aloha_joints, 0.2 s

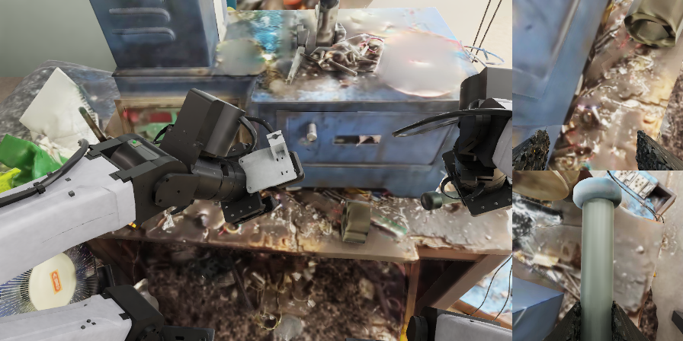R joints -10 67 46 -44 23 64, 246 -319 115, 30 -45 -84, -95 -23 -22, 19. L joints -34 57 38 -29 8 39, 226 25 137, 47 -50 -73, -88 -32 -35, 59. Camera -97 -4 564, 64 9 -76, 8 -100 -5
[-0.594, 0.997, 0.672, -0.498, 0.148, 0.686, 0.62, -0.170, 1.173, 0.803, -0.777, 0.394, 1.123, 0.20]

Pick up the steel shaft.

[-0.661, 1.065, 0.630, -0.336, 0.196, 0.778, 0.62, -0.172, 1.235, 0.708, -0.591, 0.463, 1.248, 0.00]
